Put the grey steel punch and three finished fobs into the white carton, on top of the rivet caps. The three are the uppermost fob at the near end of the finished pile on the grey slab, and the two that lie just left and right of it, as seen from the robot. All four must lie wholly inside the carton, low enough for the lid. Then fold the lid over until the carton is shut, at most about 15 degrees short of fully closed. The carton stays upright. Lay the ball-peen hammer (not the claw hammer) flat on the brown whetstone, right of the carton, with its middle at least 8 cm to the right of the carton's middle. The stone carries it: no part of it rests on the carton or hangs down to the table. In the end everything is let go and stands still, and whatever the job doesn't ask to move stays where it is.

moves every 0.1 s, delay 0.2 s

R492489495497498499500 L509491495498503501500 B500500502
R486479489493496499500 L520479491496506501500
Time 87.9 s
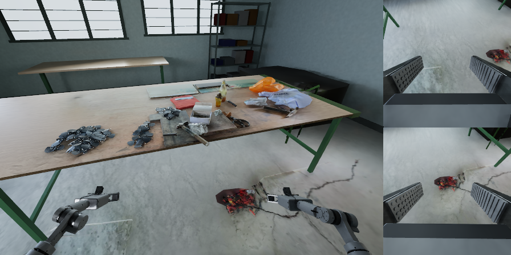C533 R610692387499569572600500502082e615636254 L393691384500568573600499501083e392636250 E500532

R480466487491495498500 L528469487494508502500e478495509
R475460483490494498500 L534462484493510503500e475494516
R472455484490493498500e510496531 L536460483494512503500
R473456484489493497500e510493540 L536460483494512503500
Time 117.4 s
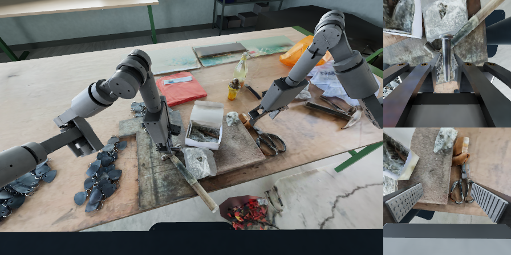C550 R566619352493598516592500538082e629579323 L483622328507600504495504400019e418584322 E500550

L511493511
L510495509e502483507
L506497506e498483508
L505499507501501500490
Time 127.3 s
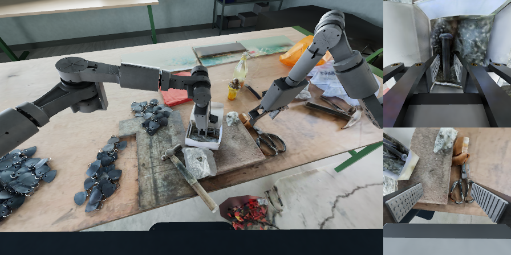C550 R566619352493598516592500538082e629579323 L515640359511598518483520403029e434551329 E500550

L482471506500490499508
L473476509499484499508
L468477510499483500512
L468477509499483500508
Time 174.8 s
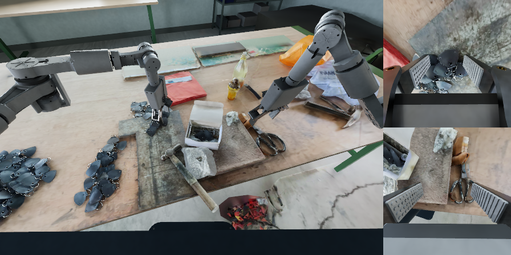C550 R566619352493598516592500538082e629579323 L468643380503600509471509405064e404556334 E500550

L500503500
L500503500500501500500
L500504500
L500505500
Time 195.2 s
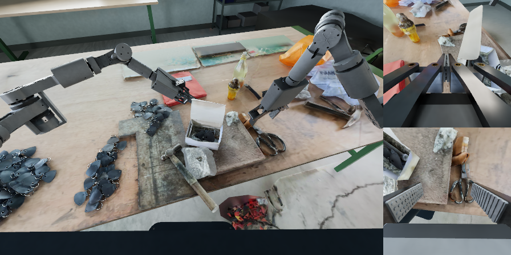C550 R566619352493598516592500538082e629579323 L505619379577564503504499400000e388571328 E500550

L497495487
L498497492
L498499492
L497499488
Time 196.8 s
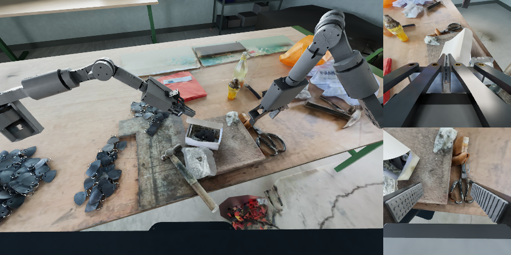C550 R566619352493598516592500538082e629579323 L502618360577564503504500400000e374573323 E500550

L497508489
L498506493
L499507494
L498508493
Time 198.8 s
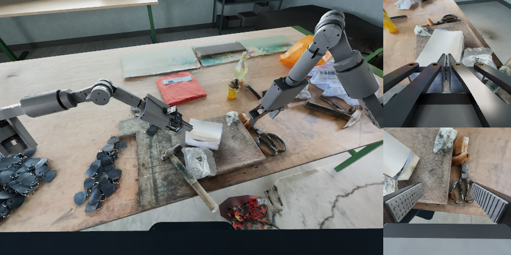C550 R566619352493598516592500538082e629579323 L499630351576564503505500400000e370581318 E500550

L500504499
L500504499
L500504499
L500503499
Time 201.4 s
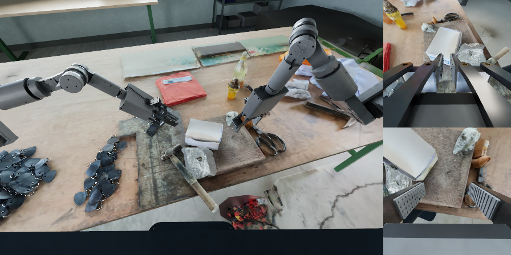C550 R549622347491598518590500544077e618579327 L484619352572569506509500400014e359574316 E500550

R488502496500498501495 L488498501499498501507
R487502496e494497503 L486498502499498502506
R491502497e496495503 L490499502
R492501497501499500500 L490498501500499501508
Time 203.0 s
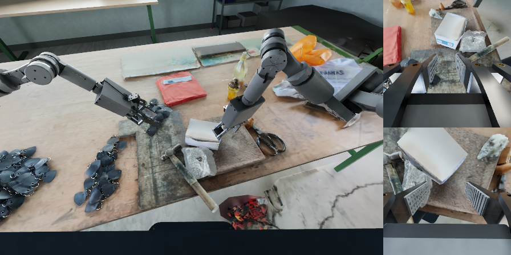C550 R530625340488597519587500550065e604578329 L463616353565576511517499401035e347568310 E500550

R488501497501499500500e492495503 L487498501500498501508
R486502495e491495503 L487498501499498502506
R492501497500498500500 L490499501
R491501497 L491498501500499501507
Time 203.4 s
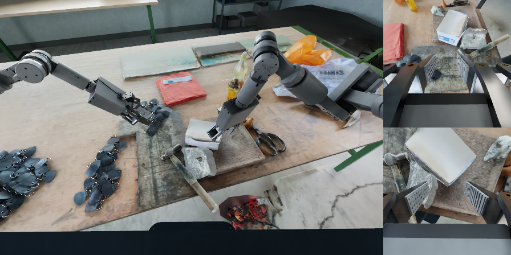C550 R526625339488597520586500550065e601577329 L459616353563577511519499402041e345567308 E500550

R488502497501499500500 L488498501500498501507
R486502496 L486498502500498502506
R491501496 L490499501
R491501496500499501495 L491498501500499501507e497502496
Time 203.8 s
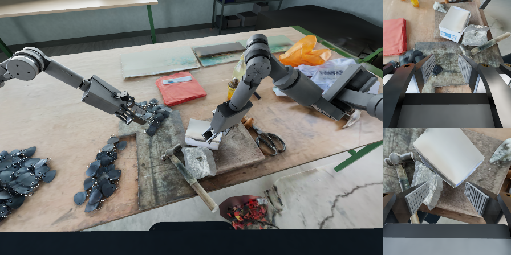C550 R521626338488597520585500552065e597577329 L454615354561578512521499402047e342566307 E500550

R488502496500498501495 L487498501500498501507e495502495
R487502496e490496501 L487498501500498501506
R491501497e493495502 L490498501
R491501497501499500500 L490498501499499502508
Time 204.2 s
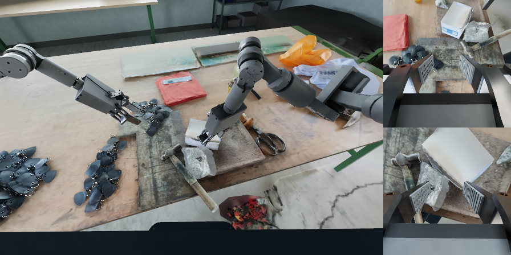C550 R517627336486597520584501553060e593578329 L449614354559579514523499403052e340565305 E500550

R488502496 L487499501499498502508
R487502495501498500500 L487498502500498502506
R491501497 L490498501
R491501497 L490498501500499501507
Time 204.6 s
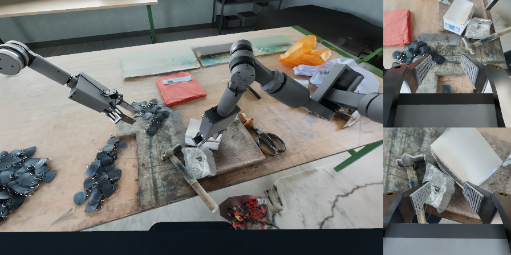C550 R512627334486597521584500555060e590577329 L444614354557581514525499403058e338563304 E500550

R488502496500499500500 L487498501500498501507e496502495
R487502495 L486498501500498502506e496502495
R491501497 L491499501
R490501497501498501495 L491498501500499501508
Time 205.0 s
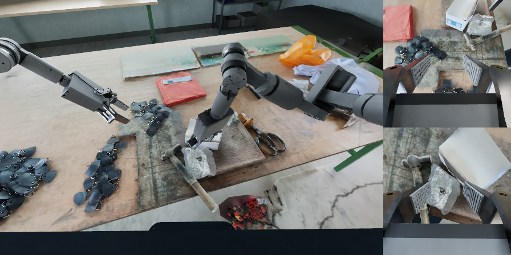C550 R508628333486597521583500556060e586577328 L439613354555583515527499404063e336562302 E500550

R488502496501498501495 L488498501500499502508
R487502495 L486498502499498502506
R491501497 L490498501
R491501497500499500500 L491498501500499501507
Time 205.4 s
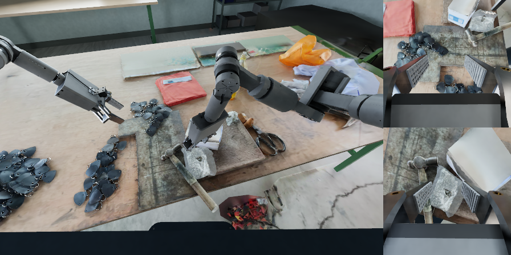C550 R503629331485596522582500557054e582577327 L434612354552584515529499404069e334561300 E500550

R488502496501498500500 L487498501500499502507
R486502495 L486498501500498502506
R491501497 L491498501e498503496
R491501497500499500500e495495501 L490499501500499501507e498504497
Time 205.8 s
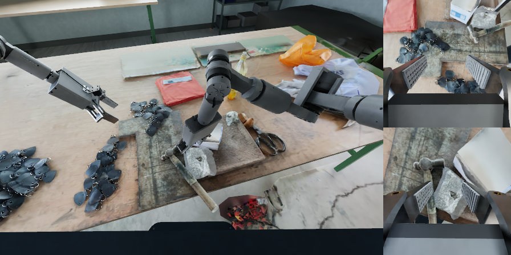C550 R499630330484596522581500559054e578577327 L429611355550585516531500405074e333560299 E500550

R488502496500498500500e492495501 L488498501500499501507
R487502496 L487498501500498502506
R491501497 L491498501
R491501497501499501495 L497499501
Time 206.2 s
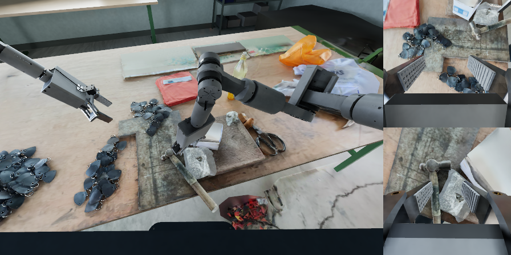C550 R494630328484596522580500560054e574576326 L424611355548586517533500405078e331559297 E500550

R490502496501499501495
R490502496500499500495
R490501497e493493501
R494500498e497491503
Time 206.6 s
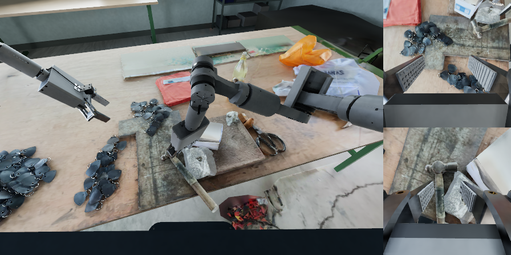C550 R490631327483596522579500561049e571576325 L424610355547586517533500406079e331559296 E500550

R496502499501499500500
R495504498
R494504497
R494503498500499500500
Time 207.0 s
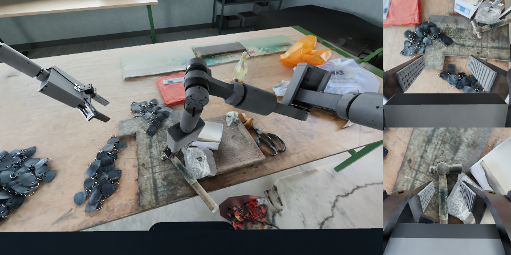C550 R487632326482596523578500562049e569574325 L424610355547586517533500406079e331559296 E500550

R495503498e498494502
R496503498e499493503
R497501500 Le502506500
R498502500 Le502506500
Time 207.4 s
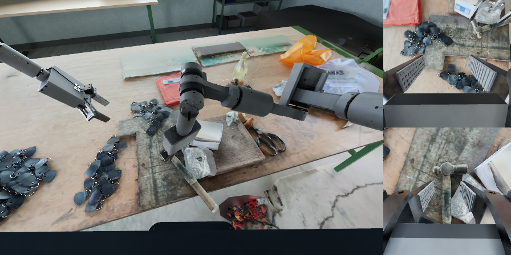C550 R485633325482596523578500563049e568573325 L423610355547586517533501406079e331559296 E500550

R499504500
R499504500
R499504499
R500504499e502494503
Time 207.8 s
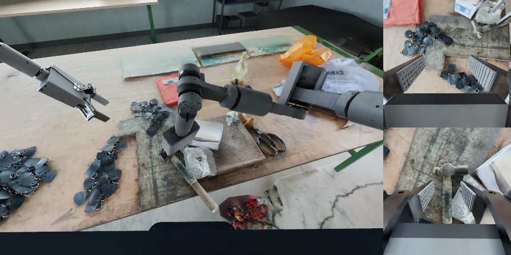C550 R484634325482596523578499563049e567572325 L423610355547586517533501406079e331560296 E500550

R500504500e503493504
R500504501
R500504500
R500504500
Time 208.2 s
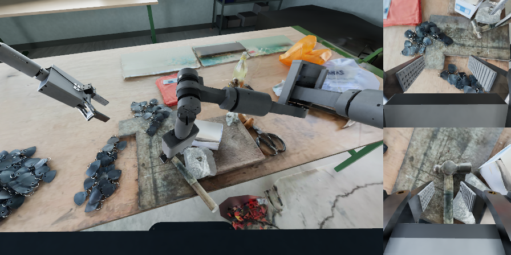C550 R484636325482596523578500563049e568572325 L423610355547586517533501406079e331560296 E500550

R499504500
R500503500
Re502495503
Re501494503
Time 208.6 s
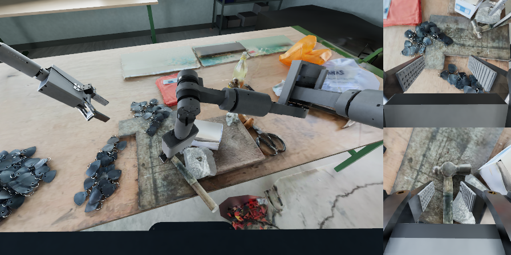C550 R484637325482596523578499563049e568572325 L423610355547586517533501406079e331560296 E500550

hold
hold
hold
hold
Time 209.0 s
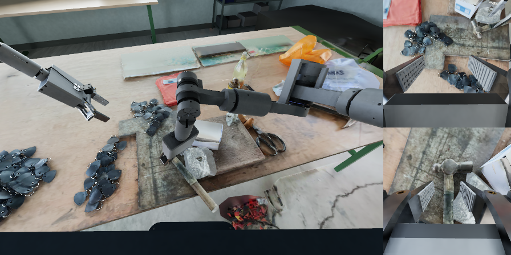C550 R484638324482596523578499563049e568571326 L423610355547586517533501406079e331560296 E500550

hold
R500502501
R500503502
R500503501
R500503502
R500503502
R500503501
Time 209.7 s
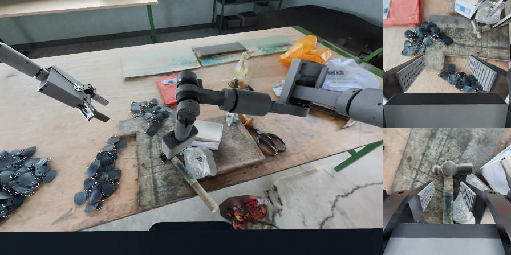C550 R483638325482596523578500563049e568571326 L423610355547586517533501406079e331560296 E500550

R500504501e502495503
R500504501e502494503
R501503502
R501503501
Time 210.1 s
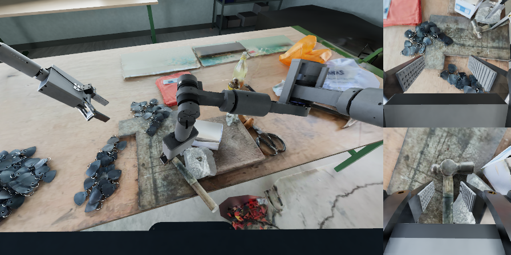C550 R484641326482596523578499563049e569571326 L423610355547586517533501406079e331560296 E500550

R500503500
R500504500
R500504500
R500504500
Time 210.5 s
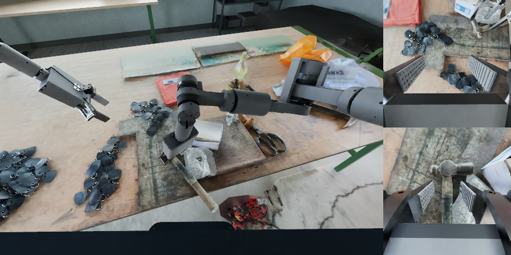C550 R484641326482596523578500563049e569570326 L423610355547586517533501406079e331560296 E500550

R500503500e501495502
R500503500e501494503
R500503501
R500504501
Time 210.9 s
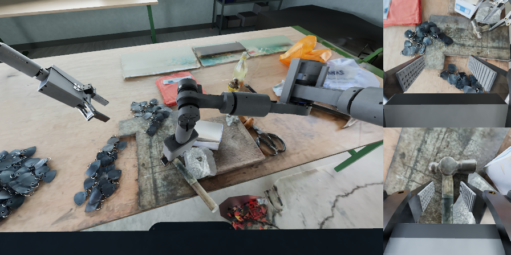C550 R484643326482596522578500563049e569570326 L423610355547586517533501406079e331560296 E500550

R500504500
R500503499
R500503500
R500504500
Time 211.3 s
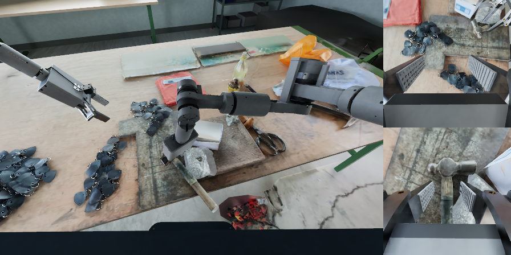C550 R484644327482596523578499563049e569570327 L423610355547586517533501406079e331560296 E500550

R500504500
R500504500
R500503500e500495502
R500503499e500495502
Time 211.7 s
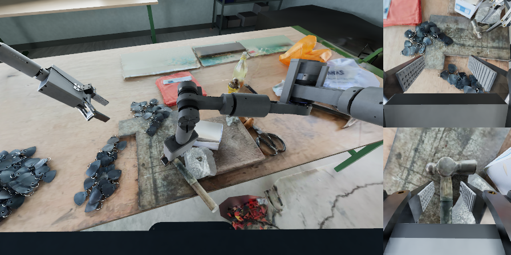C550 R484645327482596523578499562049e569570327 L423610355547586517533501406079e331560296 E500550

R501503500
R500504500
R500504500
R501504500
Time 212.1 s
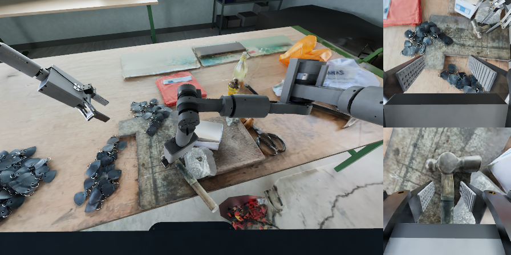C550 R484647326482596523578500563049e569570327 L423610355547586517533501406079e331560296 E500550

R500503500
R500502500
hold
hold
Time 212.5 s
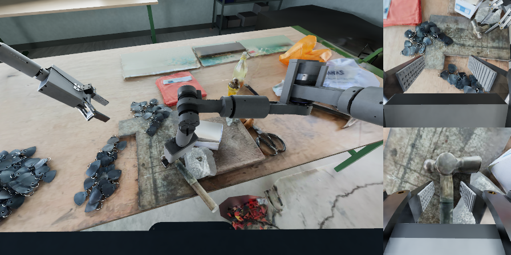C550 R484648327482596523578499563049e569570327 L423610355547586517533501406079e331560297 E500550

hold
R500500500500500500460
R500500500500500500460
R500500500500500500464
R500500500500500500476
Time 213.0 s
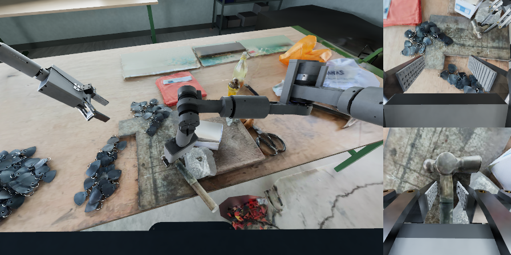C550 R484648326482596523578500563024e569570327 L423610355547586517533501406079e331560297 E500550

R500500500500500500476
R500500500500500500476
R500487500
R500474500
R499466500
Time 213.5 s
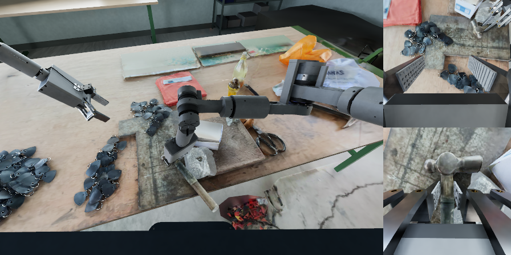C550 R485647325483596522578499563024e569569327 L423610355547586517533501406079e331560297 E500550

R498461501
R506462504501501501490
R513464507501502501490
R527467513500504500490
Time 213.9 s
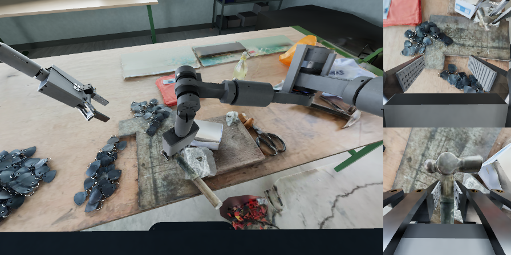C550 R485632326482596522578500562024e570562330 L423610355547586517533501406079e331560296 E500550

R538469517500505500490
R539472518500505500490
R536474517500504500490
R525483512e521497504
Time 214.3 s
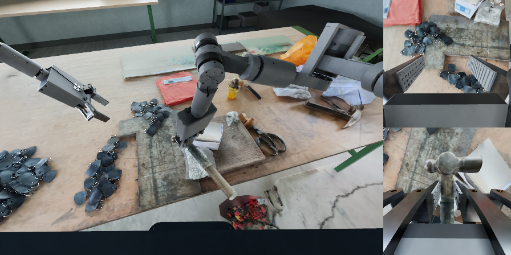C550 R500619332485596523582499557024e579555334 L423610355547586517533501406079e331560297 E500550

R515491508500502500490e512502502
R511495504
R508496503
R509497504500502500490
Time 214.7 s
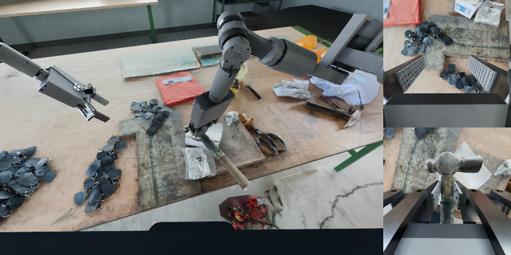C550 R508613336485596523584499555024e588552336 L423610355547586517533501406079e331560297 E500550

R512498505
R513499506500502500490
R509499504
R508501503500502500490
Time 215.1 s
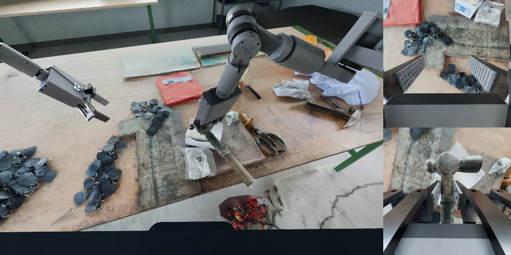C550 R513612337486596524585499553024e592552336 L423610355547586517533501406079e331560297 E500550

R511503504500503500490
R513504505500503500490
R509503504
R508503504500502500490
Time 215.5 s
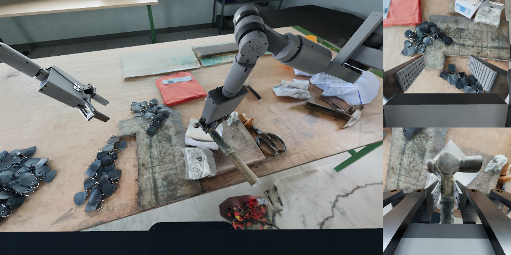C550 R517613339487596524587499550024e596552337 L423610355547586517533501406079e331560297 E500550

R510505505
R512506505500503500490
R509504503
R508504503499502500490
